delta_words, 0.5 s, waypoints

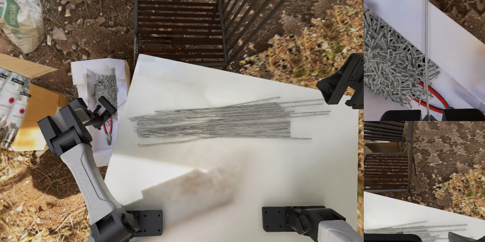R 371 399 167, -2 65 76, 100 -1 4, 73. L -352 1028 198, 21 93 29, 70 7 -71, 2. Camera 642, 6 98 20, 100 -6 0

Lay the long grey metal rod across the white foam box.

R right 0 tipaway 0 L left 2 up 7 away 4 tipaway 0 close 2
